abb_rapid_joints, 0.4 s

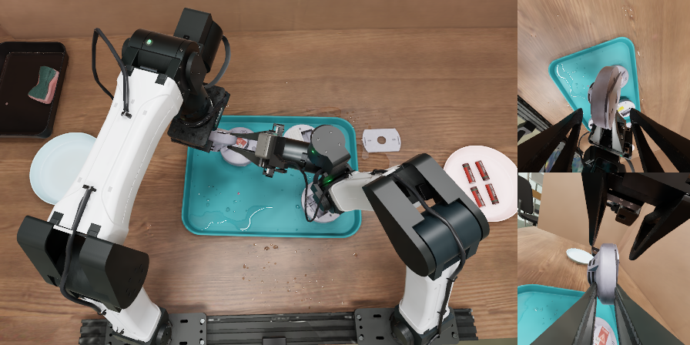R joints 28 119 47 74 -47 -25, 352 81 168, 25 97 2, 86 -24 44, 23. L joints -19 108 109 -84 2 -89, 356 126 216, 10 -7 -99, 93 -34 12, 62. Camera 63 35 809, 33 0 -94, -3 -100 -1
T_ROB_R: MoveAbsJ [28.4,118.7,46.7,73.6,-46.7,-25.2], vmax, fine, tool0;
T_ROB_R: g_MoveTo 22.6;
T_ROB_L: MoveAbsJ [-18.9,108.0,108.9,-83.9,1.8,-88.7], vmax, fine, tool0;
T_ROB_L: g_MoveTo 61.8;

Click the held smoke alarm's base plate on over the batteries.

T_ROB_R: MoveAbsJ [28.3,122.1,45.7,75.1,-45.8,33.7], vmax, fine, tool0;
T_ROB_R: g_MoveTo 0.0;
T_ROB_L: MoveAbsJ [-18.4,109.0,111.2,-84.9,2.1,-91.3], vmax, fine, tool0;
T_ROB_L: g_MoveTo 61.5;
